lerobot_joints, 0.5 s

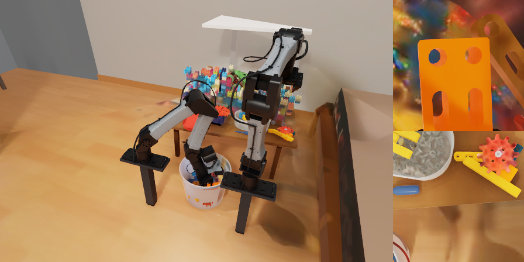R joints -12 77 98 -83 -5 -11, 279 -273 603, 47 0 -88, 0 -100 0, 98. L joints -61 144 34 42 8 -6, 123 -38 96, 5 -39 -92, -84 -52 17, 32. Camera -661 -246 998, 77 27 -57, 33 -94 0
{"right_j1.pos": -12.0, "right_j2.pos": 77.1, "right_j3.pos": 97.8, "right_j4.pos": -82.9, "right_j5.pos": -5.5, "right_j6.pos": -10.5, "right_grip.pos": 100, "left_j1.pos": -60.8, "left_j2.pos": 144.3, "left_j3.pos": 33.9, "left_j4.pos": 42.3, "left_j5.pos": 8.4, "left_j6.pos": -6.0, "left_grip.pos": 33}

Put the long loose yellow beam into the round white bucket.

{"right_j1.pos": -12.0, "right_j2.pos": 77.1, "right_j3.pos": 97.8, "right_j4.pos": -82.9, "right_j5.pos": -5.5, "right_j6.pos": -10.5, "right_grip.pos": 100, "left_j1.pos": -60.8, "left_j2.pos": 143.6, "left_j3.pos": 33.9, "left_j4.pos": 41.7, "left_j5.pos": 8.4, "left_j6.pos": -6.1, "left_grip.pos": 45}
